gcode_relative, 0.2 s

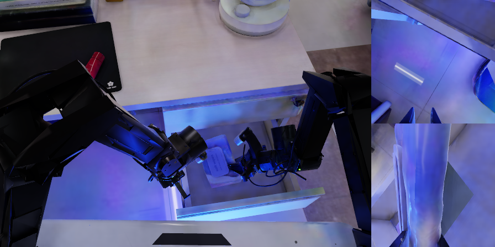R 298 -119 -211, 15 76 -63, 71 -53 -46, 22. L 239 73 -100, 30 6 -95, -78 -56 -28, 13. Camera -35 18 616, 50 1 -87, 1 -100 0

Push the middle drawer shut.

T1 G91 G1 X1.5 Y3.1 Z-22.1 A-0.2 B0.1 C0.0 S0.0
T2 G91 G1 X-16.2 Y-4.3 Z-11.2 A0.1 B4.5 C-6.5 S11.6
